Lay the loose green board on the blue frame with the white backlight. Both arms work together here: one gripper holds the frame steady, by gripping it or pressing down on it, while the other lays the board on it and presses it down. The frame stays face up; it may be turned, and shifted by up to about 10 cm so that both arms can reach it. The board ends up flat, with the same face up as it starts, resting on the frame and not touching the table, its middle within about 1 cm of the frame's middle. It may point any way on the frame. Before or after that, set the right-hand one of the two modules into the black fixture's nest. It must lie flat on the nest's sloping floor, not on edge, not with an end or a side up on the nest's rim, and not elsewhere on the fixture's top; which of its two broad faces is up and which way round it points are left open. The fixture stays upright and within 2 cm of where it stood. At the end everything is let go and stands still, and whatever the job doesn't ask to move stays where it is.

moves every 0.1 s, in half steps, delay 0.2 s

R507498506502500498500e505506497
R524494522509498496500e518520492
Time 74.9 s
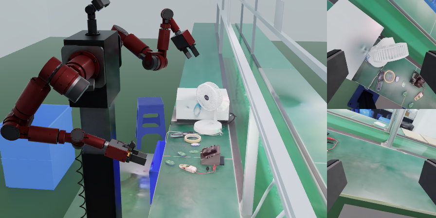C519 R482672593594533493503474403078e348644604 L542612796556583497541469415078e492616775

R547488546518494494500e538538484
R566478570526492494500e559554476
R577470595530486493500e579562469
R582466619532480495500e597564462
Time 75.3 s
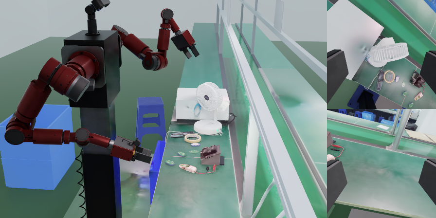C519 R488671600595532499504484401078e354650602 L542612796556583497541469415078e492616775

R578466635531476499500e616562461
R567466646526470502500e629554457
R550476651517466508500e637542455
R533490643506466512500e643528457
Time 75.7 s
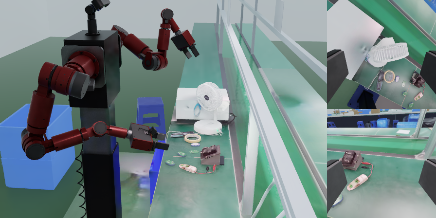C519 R504666626593529520519508402078e374662595 L542612796556583497541469415078e492616775

R518506627496468516500e643512457
R508522602486472517500e638496460
R500534572480476516500e627484463
R499542543476482515500e612476466
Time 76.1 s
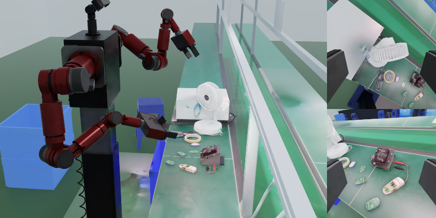C519 R509667655582539542539515409078e403667586 L542612796556583497541469415078e492616775

R500544518472488514500e596472473
R502538500475492511500e578472481
R504528493482496508500e555476484
R504516493487500503500e533484491
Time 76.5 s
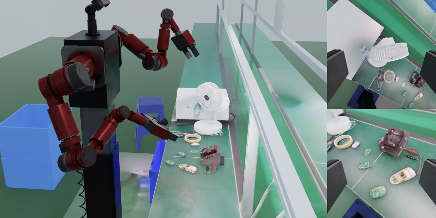C519 R508677663571557543549505413078e424662580 L542612796556583497541469415078e492616775

R503504497e513494497
hold
hold
hold
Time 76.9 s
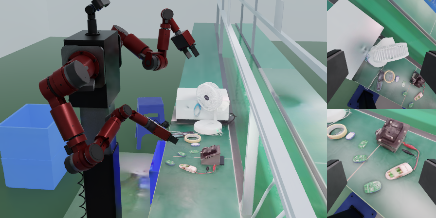C519 R509680662569561539549500413078e431659578 L542612796556583497541469415078e492616775

hold
R501516504504516517469
R501532506509532535469
R500530516510538535484
R501530515509540535500
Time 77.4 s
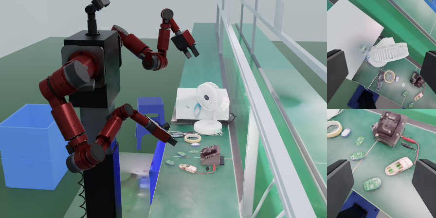C519 R509683661566568533541505409057e432660582 L542612796556583497541469415078e492616775

R498532516507542532500
R500530516506544530500
R498532516504544530500
R500532516502546527500
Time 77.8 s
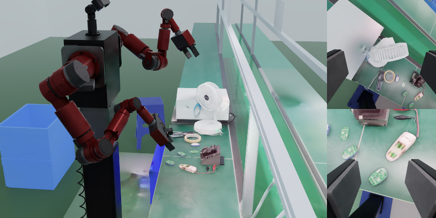C519 R508691662555582517506516402047e437662598 L542612796556583497541469415078e492616775

R500532516501548525500
R499532514499548524500
R499532514497548522500
R501532515496548520500
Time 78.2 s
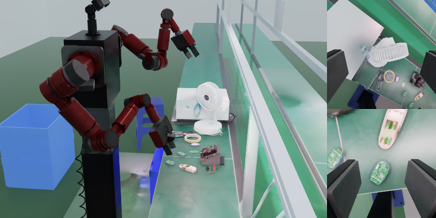C519 R508699664540592500467514407047e442659615 L542612796556583497541469415078e492616775

R499532514492550517500
R499530514490550516500
R500514510494528509500
R503498507
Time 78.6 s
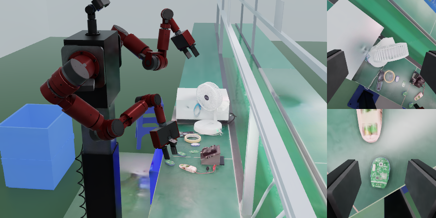C519 R508707666523596483433503426047e446653629 L542612796556583497541469415078e492616775

hold
hold
hold
R500522502500500500493
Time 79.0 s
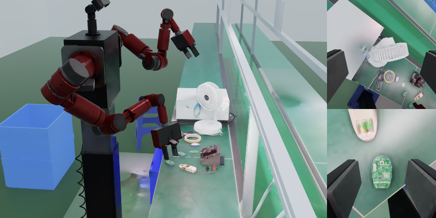C519 R508708667519596480428500431047e447650634 L542612796556583497541469415078e492616775

R500542502500500500493
R498536500
R498524500
R498512500
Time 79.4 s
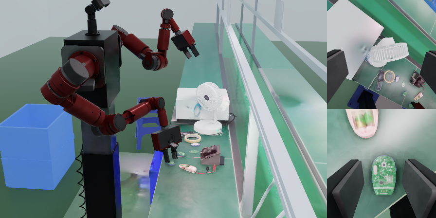C519 R508713667520596480428500431041e447650634 L542612796556583497541469415078e492616775

Re506500493
Re508498494
R503500497
hold
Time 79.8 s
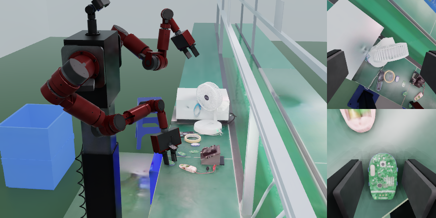C519 R508715667519596480428500431040e447650634 L542612796556583497541469415078e492616775

hold
hold
hold
R500500500500500500485
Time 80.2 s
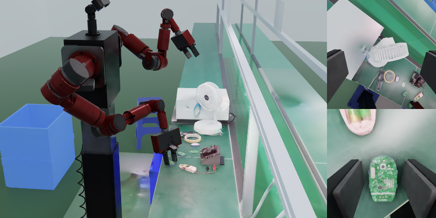C519 R508715667519596480428500431040e447650633 L542612796556583497541469415078e492616775

R500500500500500500485
R500500500500500500494
hold
hold
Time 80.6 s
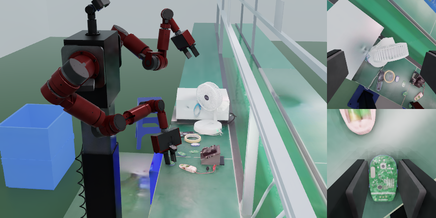C519 R508715667519596480428500431029e447650633 L542612796556583497541469415078e492616775

hold
R500488500500500500506
R500476500
R520452504498484491500
R539432509493466484500
R562440514490462479500
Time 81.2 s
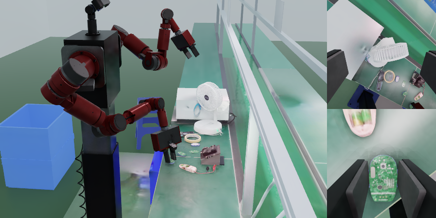C519 R509711667521596480429501429029e448650633 L542612796556583497541469415078e492616775

R578454518490462479500
R584464517490464479500e540470488
R588470518490464479500e538470488
R593478515488462479500
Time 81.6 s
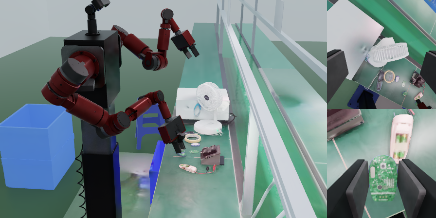C519 R522700671539590483452504412029e453647631 L542612796556583497541469415078e492616775

R590486518488464479500
R591490516488464479500
R590492518490464479500
R552496508494480488500
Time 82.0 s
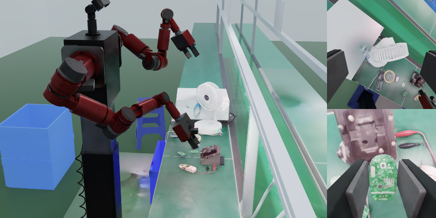C519 R542696675557582491480503402029e458641630 L542612796556583497541469415078e492616775

R513498497
hold
hold
hold
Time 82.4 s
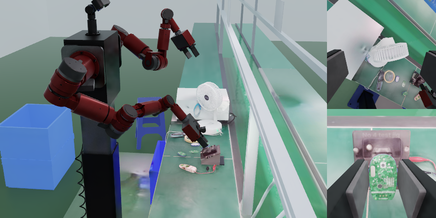C519 R550696677563577495492500400029e460639631 L542612796556583497541469415078e492616775

R512508501
R527518500
R520514501
R508508500
R502508500
R502508500
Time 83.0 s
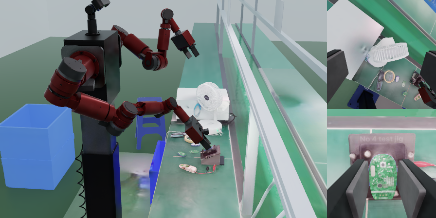C519 R554698677563577495492501400029e460637634 L542612796556583497541469415078e492616775

R502506500
R502504500
hold
hold
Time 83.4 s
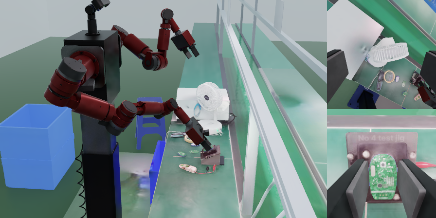C519 R555700677563577495492500400029e460636635 L542612796556583497541469415078e492616775

hold
hold
R500500500500500500514
R500500500500500500512
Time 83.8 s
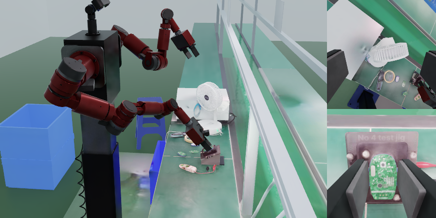C519 R555700677563577495492500400029e459636636 L542612796556583497541469415078e492616775

hold
hold
hold
hold
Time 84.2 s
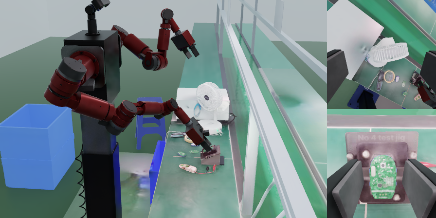C519 R555700677563577495492500400041e460636635 L542612796556583497541469415078e492616775

R494490501500500500525
R489478502500500500525
R484462500500500500510
R478446499
R488466499
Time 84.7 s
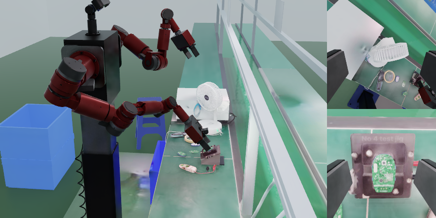C519 R553696677563577495492500400066e460637633 L542612796556583497541469415078e492616775

R500492500
hold
hold
hold
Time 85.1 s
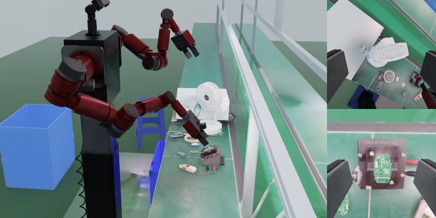C519 R551691677563577495492500400066e461638630 L542612796556583497541469415078e492616775

hold
L507500497502504498500e500502502
L525500489513516497500e501508504
L547502476524532495500e500514508
L565510457532546493500e499522512
L576522435539558492500e498528516
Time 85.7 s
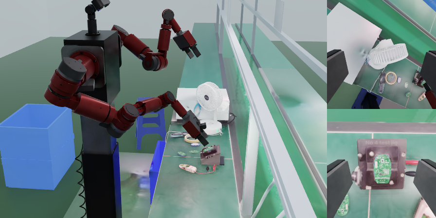C519 R551691677563577495492500400066e461638630 L546612794558582497533474409078e492617776

L580542411542570495500e498534520
L577568388542580497500e497536524
L563596369539584499500e494540525
L539626355534586504500e492542527
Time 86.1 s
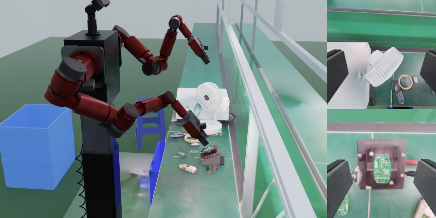C519 R551691677563577495492500400066e461638630 L562618777560579491484501401078e492622779

L511656353526588510500e490542526
L482676363518582512500e488542526
L456686377511574515500e484544525
L433688397504566519500e485540523
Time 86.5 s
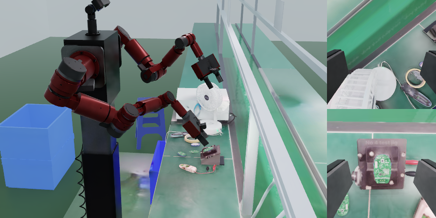C519 R551691677563577495492500400066e461638630 L569645745547584473427519434078e490631784

L420678418499556520500e485536523
L417660442498544518500e485532521
L421638462496534516500e485528519
L432612476495524513500e486524515
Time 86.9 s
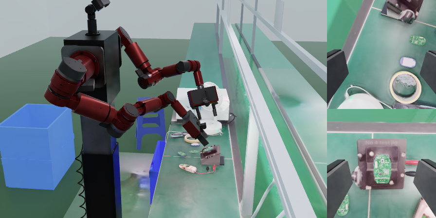C519 R551691677563577495492500400066e461638630 L553687722517588456403508479078e487639789

L448582486495516511500e490518510
L468548495499508506500e495508505
L488518499e497504503
L498504502
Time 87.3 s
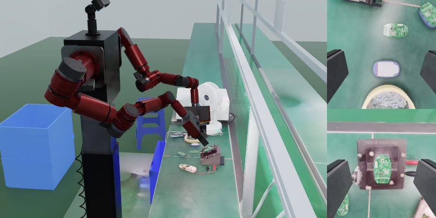C519 R551691677563577495492500400066e461638630 L542703718504588452400501492078e485643792

hold
hold
hold
L500522500500500500480
L502546502500500500480
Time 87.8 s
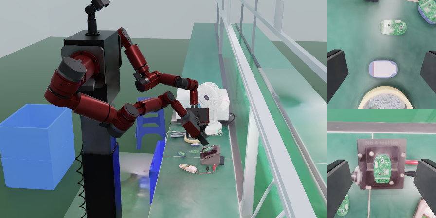C519 R551691677563577495492500400066e461638630 L541705718504588452400500492078e484643792

L499546504500500502493
L498538502
L498526500
L498516500
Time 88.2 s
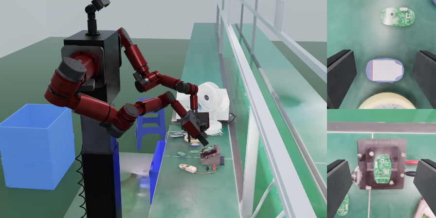C519 R551691677563577495492500400066e461638630 L542712718504588452400500492060e484644791

L500506500
hold
hold
hold
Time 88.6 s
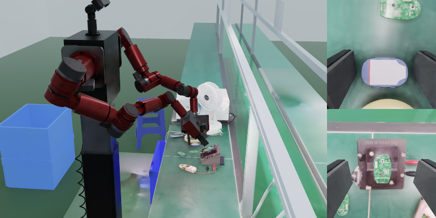C519 R551691677563577495492500400066e461638630 L542715718504588452400500492060e484644790

L500500500500500500486
L500500500500500500486
L500500500500500500494
hold
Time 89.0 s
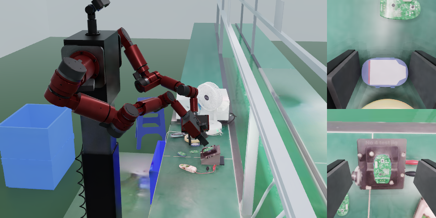C519 R551691677563577495492500400066e461638630 L542715718504588452400500492050e484644790

hold
hold
R469502511504486493490 L500492500
R439506525505470485490 L500484500
R426518520505468485500 L498478498500472500500
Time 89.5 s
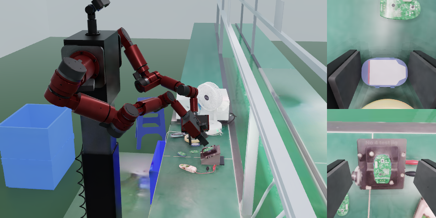C519 R550690678565576497495501400063e461639628 L542715718503588452400500492048e483644791

R426516520504468484500 L499474496500446500500
R425516522504468482500 L482488490500440500500
R425516522504468480500 L473496482500440500500
R425518522502470480500 L470504477498440500500
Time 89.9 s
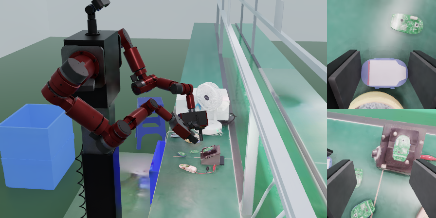C519 R536691684573567517519504402057e453652613 L542710718517588455406500465048e477650791

R426516520503472478500 L472510477498440502500
R425516524503472478500 L477522483498440502500
R427520524501472478500 L486530489498440502500
R447530527501472476500 L491524494500468502500
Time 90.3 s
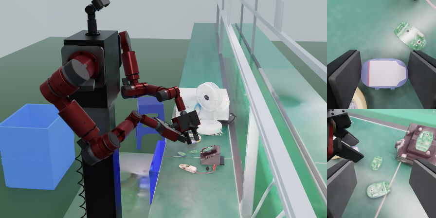C519 R520693690577553536542501409057e443659602 L538711715536588468432501427048e465658784

R467542527501474476500 L493516494500494502500
R485530511501486486500 L500508500500500500511
R496512499 L500502500500500500511
hold
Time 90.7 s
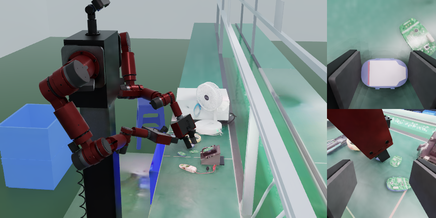C519 R511698697577538552558494419056e436662596 L537715714541588475448500415051e459659778

hold
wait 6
L498480498498526498506
L499460494495552497506
L506468481495560497500
